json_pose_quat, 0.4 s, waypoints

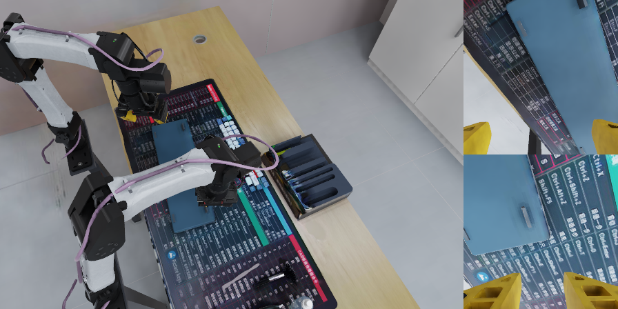R 340 -167 127, -8 8 -99, 93 -36 -10, 30. L 249 119 193, 5 4 -100, 87 -50 2, 71. Camera 258 -460 884, 21 46 -86, 92 -40 1
{"right": {"position": [0.340, -0.167, 0.127], "rotation": [0.055, -0.825, -0.563, 0.009], "gripper": 0.030}, "left": {"position": [0.249, 0.119, 0.193], "rotation": [0.006, -0.865, -0.501, -0.031], "gripper": 0.071}}

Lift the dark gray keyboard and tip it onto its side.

{"right": {"position": [0.349, -0.138, 0.090], "rotation": [0.074, -0.739, -0.666, 0.072]}, "left": {"position": [0.234, 0.086, 0.163], "rotation": [0.031, -0.799, -0.600, 0.025], "gripper": 0.070}}
